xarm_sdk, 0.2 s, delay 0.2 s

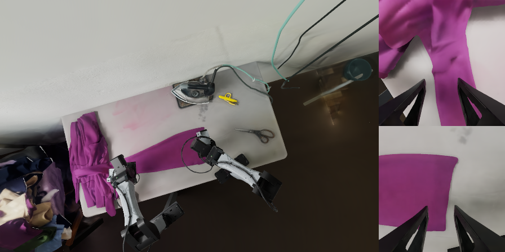R 195 -179 57, 26 -5 -97, -31 -95 -3, 49. L 319 222 67, 10 13 -99, 85 -52 2, 61. Camera 228 -102 1236, 9 -7 -99, -59 -80 0
right.set_servo_cartesian([195.4, -178.9, 57.0, -178.0, -15.0, -18.9])
right.set_gripper_position(423)
left.set_servo_cartesian([318.7, 221.6, 67.2, 178.7, -9.3, 58.7])
left.set_gripper_position(529)

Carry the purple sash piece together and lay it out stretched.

right.set_servo_cartesian([205.0, -189.6, 61.4, -180.6, -19.3, -20.1])
right.set_gripper_position(432)
left.set_servo_cartesian([313.3, 223.8, 62.2, 180.6, -9.2, 59.0])
left.set_gripper_position(518)
